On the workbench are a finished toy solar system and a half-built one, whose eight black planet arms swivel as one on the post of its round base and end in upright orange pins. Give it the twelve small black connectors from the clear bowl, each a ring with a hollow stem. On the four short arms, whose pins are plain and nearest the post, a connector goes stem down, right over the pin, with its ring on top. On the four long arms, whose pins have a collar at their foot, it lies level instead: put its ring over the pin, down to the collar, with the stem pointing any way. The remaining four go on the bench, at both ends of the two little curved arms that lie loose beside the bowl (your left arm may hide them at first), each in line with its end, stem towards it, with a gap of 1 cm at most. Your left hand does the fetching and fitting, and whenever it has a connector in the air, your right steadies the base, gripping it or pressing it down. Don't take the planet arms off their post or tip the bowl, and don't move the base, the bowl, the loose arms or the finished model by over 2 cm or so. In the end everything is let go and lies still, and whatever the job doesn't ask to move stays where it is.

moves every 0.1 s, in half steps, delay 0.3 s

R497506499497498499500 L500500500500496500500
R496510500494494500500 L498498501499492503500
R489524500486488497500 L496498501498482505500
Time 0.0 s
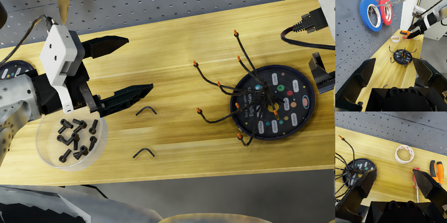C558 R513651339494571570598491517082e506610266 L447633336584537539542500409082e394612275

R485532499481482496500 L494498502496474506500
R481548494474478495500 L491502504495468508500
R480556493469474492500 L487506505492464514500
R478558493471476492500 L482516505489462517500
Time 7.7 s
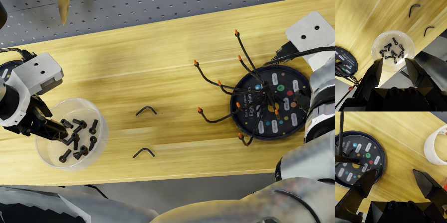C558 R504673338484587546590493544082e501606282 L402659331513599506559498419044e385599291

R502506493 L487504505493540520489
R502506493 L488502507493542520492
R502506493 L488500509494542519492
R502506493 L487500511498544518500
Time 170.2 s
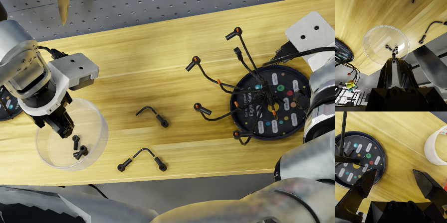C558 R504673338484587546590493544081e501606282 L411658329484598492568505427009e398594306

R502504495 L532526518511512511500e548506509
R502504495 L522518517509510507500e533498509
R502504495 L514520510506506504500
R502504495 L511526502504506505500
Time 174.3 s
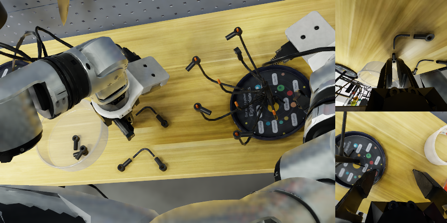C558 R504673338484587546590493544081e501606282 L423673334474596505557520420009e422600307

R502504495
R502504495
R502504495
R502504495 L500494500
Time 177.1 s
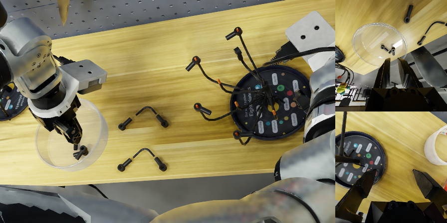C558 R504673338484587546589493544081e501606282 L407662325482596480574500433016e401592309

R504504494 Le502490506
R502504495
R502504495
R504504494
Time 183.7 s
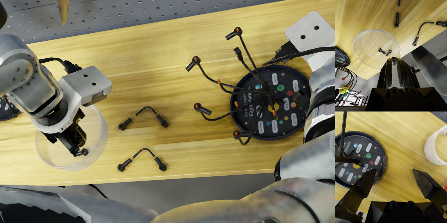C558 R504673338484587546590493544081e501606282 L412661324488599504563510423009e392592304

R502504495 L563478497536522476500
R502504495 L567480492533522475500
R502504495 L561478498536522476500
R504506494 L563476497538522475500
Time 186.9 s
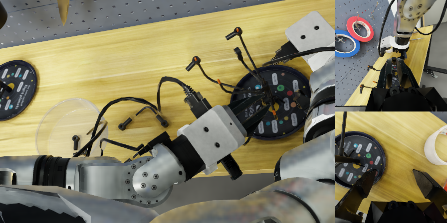C558 R504673338484587546590493544081e501606282 L486641319577527558544545422009e408612292

R502504495 L510498486499506496500
R502504495 L510494486499504496500
R502504495 L510492486498504494500
R502504495 L510492488499504496500
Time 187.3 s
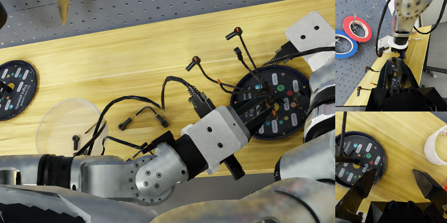C558 R504673338484587546590493544081e501606282 L486643319578527556542544421009e409612292

R502504495 L510492488499504496500
R502504495 L508494488
R504504494 L505496492
R502506493 L502500495
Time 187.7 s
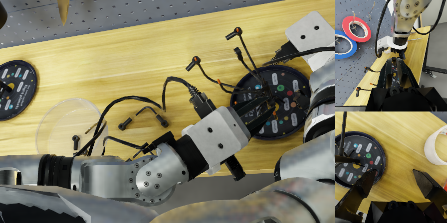C558 R504673338484587546590493544081e501606282 L487642318579527555541543420009e409612292

R502504495
R502504495
R504504494
R502504495
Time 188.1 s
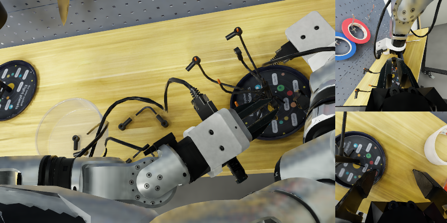C558 R504673338484587546590493544081e501606282 L488642317580526555541543420009e409612292

R502504495
R502504495 L499500503498498505500
R504504494 L496502506496496512500
R502504495 L493504511490494523500
R502504493 L492504518484490532500
R504504494 L491506516485492527500
R502504495 L493506509487494518500
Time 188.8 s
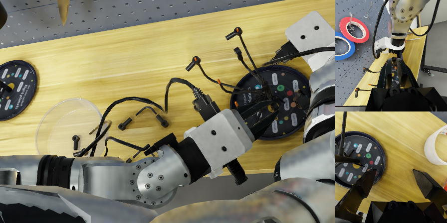C558 R504673338484587546590493544081e501606282 L487642317577532555539544419009e409612293

R502506495 L494506507493496509500
R502504495 L498502505
R504504494 L501500504
R504504494 L502500506
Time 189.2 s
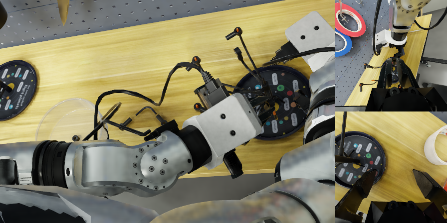C558 R504673338484587546590493544081e501606282 L486644319570546554536543417009e411611295

R502504495 L500502506499500498500
R502504495 L500502506
R502504495 L500502506
R502504495 L498504507
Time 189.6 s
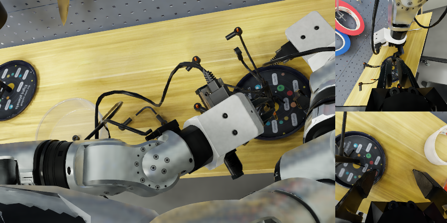C558 R504673338484587546590493544081e501606282 L486644319570547554536542417009e411611295

R502504495 L500504504
R502504495 L499504503
R502506493 L499504503
R504504494 L501504502
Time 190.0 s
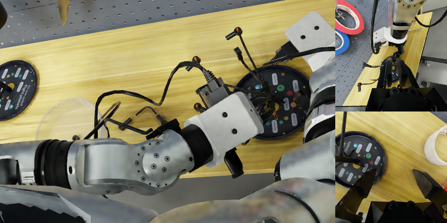C558 R504673338484587546590493544081e501606282 L486645319570547554536542417009e411611295

R502504495 L501504504
R502504493 L501504504
R504504494 L499506503
R502504495 L499508503
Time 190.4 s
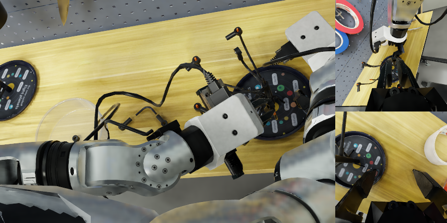C558 R504673338484587546590493544081e501606282 L486646319570547554536542417009e411611294

R502506495 L501512502
R504506494 L501514504
R504504494 L501510502
R502504493 L499508503
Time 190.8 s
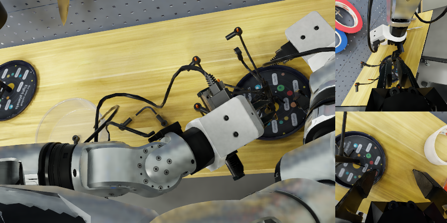C558 R504673338484587546590493544081e501606282 L486647319570547554536542417009e411611294

R502504495 L499508503
R502504495 L499506503
R502506495 L499506503
R502504495 L496504501
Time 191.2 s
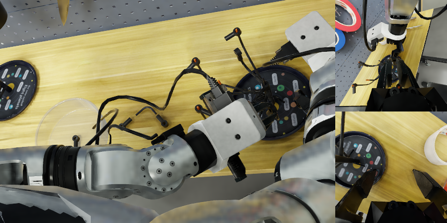C558 R504673338484587546590493544081e501606282 L486649319571546554536542417009e412612294

R504504494 L496504501
R502504495 L496504501
R502504495 L496504501
R504504494 L496504501
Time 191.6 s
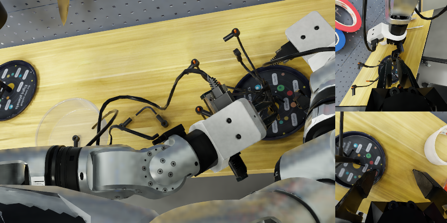C558 R504673338484587546590493544081e501606282 L487649319571546554537542417009e412612293

R502504495 L496504501
R502504495 L498504501
R502504495 L498504501
R502504495 L498504501
R504504494
R502504495 L500500500
R502504495
R504504494
R502504495 L503498497
R502504495 L506494498
R504504494 L506492500
R502504495 L506492500
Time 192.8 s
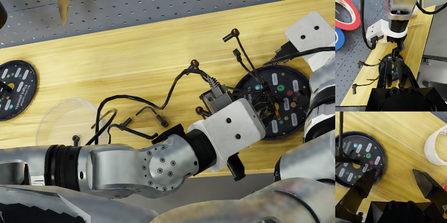C558 R504673338484587546590493544081e501606282 L486650320569548554535542417009e412612294

R502504495 L503494501
R504504494 L503494501
R502506495 L503496501
R502504495
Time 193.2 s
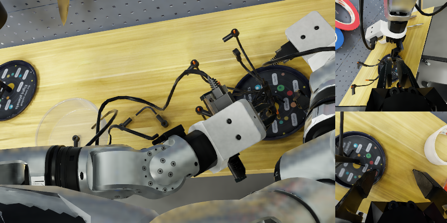C558 R504673338484587546590493544081e501606282 L486650319570547554536542417009e412612293

R502504495
R502504495 L499494503
R502504495 L501490502
R502504495 L500478500
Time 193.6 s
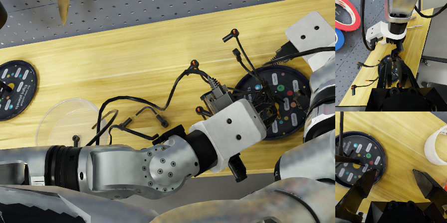C558 R504673338484587546590493544081e501606282 L486649319570547554536542417009e412612294

R502504495 L496470501
R502504495 L500462496502498499500
R502504495 L505458492
R504504494 L510466488502496499500
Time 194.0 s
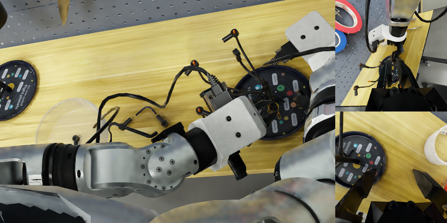C558 R504673338484587546590493544081e501606282 L487646319571546554536542417009e412611294

R502504495 L513474484501496497500
R502504495 L510490486
R502504495 L505500490
R502504495 L502508493498502501500
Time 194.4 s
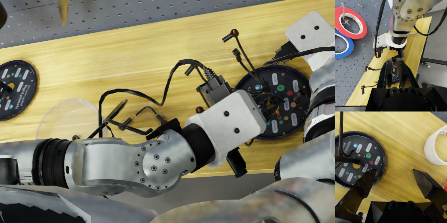C558 R504673338484587546590493544081e501606282 L489640317571544556538543418009e413611295

R502504495 L500512496
R502504495 L497512499497504503500
R504504494 L497508499
R502504495 L497506499
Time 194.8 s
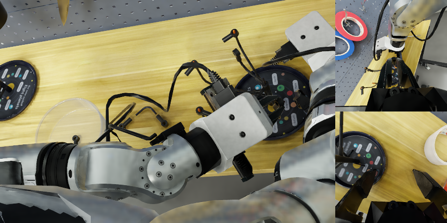C558 R504673338484587546590493544081e501606282 L490639316571544555538542418009e414611294

R502504495 L497504499
R504504494 L497504499
R502504495 L497504499
R502504495
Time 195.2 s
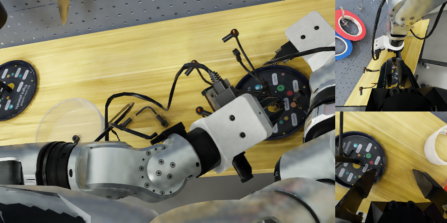C558 R504673338484587546590493544081e501606282 L489640316571545554537542417009e413611294

R502504495
R504504494
R502504495
R502506493
R502504495
R502504495
R504504494
R502504495 L499500503502502495500
R502504495 L498500505507502491500
R504504494 L498498511511504483500
R504504494 L497498514513506478500
R502504495 L496498512511504483500
R502504495 L497496510510504481500
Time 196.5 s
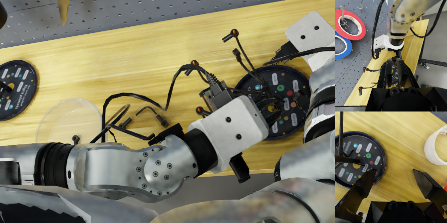C558 R504673338484587546590493544081e501606282 L489641317573541554538542418009e412611294

R504504494 L498498511509504479500
R502504495 L497502510507504485500
R502504495 L500504504505504492500
R504504494 L499506503
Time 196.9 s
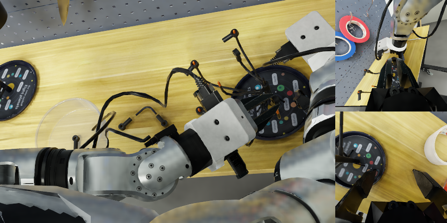C558 R504673338484587546590493544081e501606282 L488641319578531555540542419009e410611293

R502504495 L498508501
R502504495 L500508500
R502504495 L502508499
R502504495 L502508499
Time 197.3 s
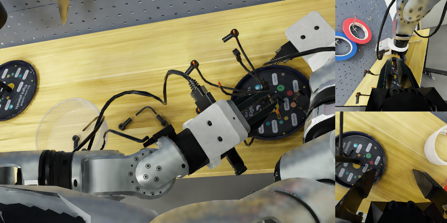C558 R504673338484587546590493544081e501606282 L487642320580525554541542419009e409612293

R502504495 L500508500
R503506492 L500508500500502500500
R504504494 L502508499
R502504495 L502508499
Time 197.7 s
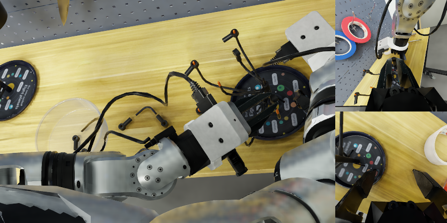C558 R504673338484587546590493544081e501606282 L488643320580525554541543419009e409612292

R502506495 L502506499
R504504494 L501506497
R504504494 L501506497
R502504495 L501508497
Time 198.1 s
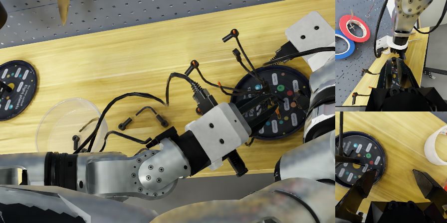C558 R504673338484587546590493544081e501606282 L488644320580526554541542419009e410612292

R502504495 L500506500
R504504494 L502506499
R504504494 L502506499
R502504495 L499508498
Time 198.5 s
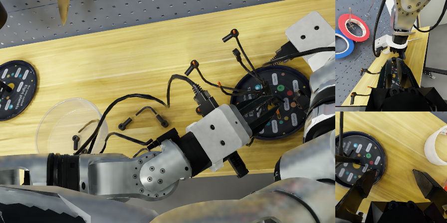C558 R504673338484587546590493544081e501606282 L488645320580525554541542419009e410612292

R502504495 L499510498
R502504495 L501514497
R502504495 L502516499
R504506494 L501514497
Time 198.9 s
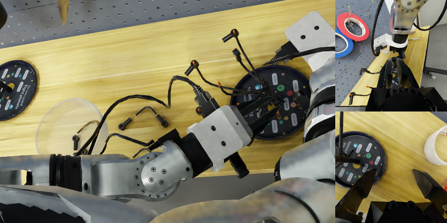C558 R504673338484587546590493544081e501606282 L488646320580525554541542419009e411613292

R504504494 L499512498
R502504495 L501510497
R502504495 L501506497
R502504495 L501504497
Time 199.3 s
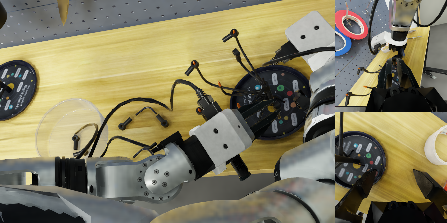C558 R504673338484587546589494544081e501606282 L488648320580525554541542419009e412613291

R504504494 L499502498
R502504495 L499504498
R502504495 L499504498
R504504494
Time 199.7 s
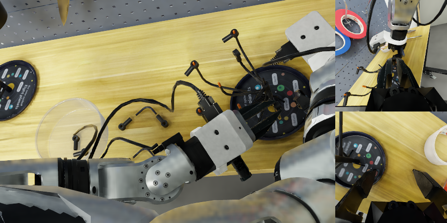C558 R504673338484587546590493544081e501606282 L488649320580525554541542419009e412613291

R502504495
R502506493
R502504495
R504504494 L501504497
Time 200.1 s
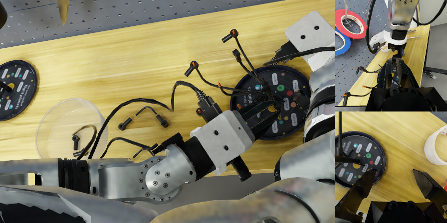C558 R504673338484587546590493544081e501606282 L488649320581525554541543419009e413613291

R504504494 L499506498
R502504493 L499506498
R502504495 L499506498
R502504495 L499506498
R504506494 L500500500500500500500
R504506494
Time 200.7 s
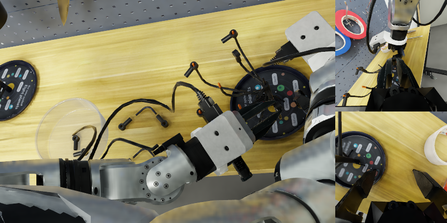C558 R504673338484587546590493544081e501606282 L488649320581524554541542419009e413613290

R502504495
R504504494
R502504495
R502504495 L500496500
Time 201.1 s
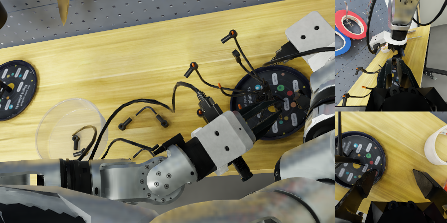C558 R504673338484587546589493544081e501606282 L488649320581524554541542420009e413613290

R504504494 L500490500
R504504494 L500478500
R502504495 L503466501
R504504494 L509454496500498496500
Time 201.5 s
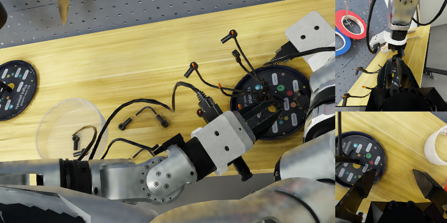C558 R504673338484587546590493544081e501606282 L488649320581525554541543419009e412613291

R504504494 L511448494500494496500
R502504495 L512456491503492497500
R502504495 L510466492503492497500
R502504495 L509482495
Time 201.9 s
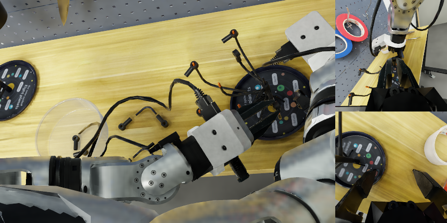C558 R504673338484587546590493544081e501606282 L488644318581526553540543419009e410613291

R502504495 L507490495499498498500
R504504494 L504496499
R502504495 L503496501499502498500
R502504495 L503498503
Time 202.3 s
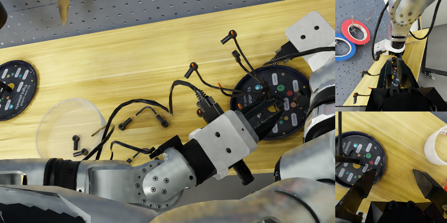C558 R504673338484587546590493544081e501606282 L489642316579526556542543420009e411613291

R502504495 L503496503
R504504494 L502494506
R502504495 L504492505
R502504495 L504490505
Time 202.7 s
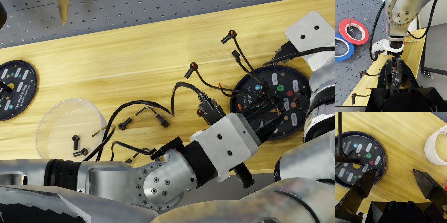C558 R504673338484587546590493544081e501606282 L489643316579527555541543419009e411613291

R502504495 L504490505
R502504495 L503492503
R502504495 L501492502
R502506495 L501494502
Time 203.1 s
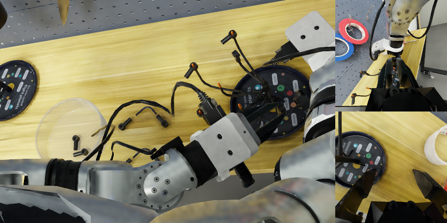C558 R504673338484587546590493544081e501606282 L490642316580527554541543419009e411613291

R502504495
R504504494
R502504495
R502504495
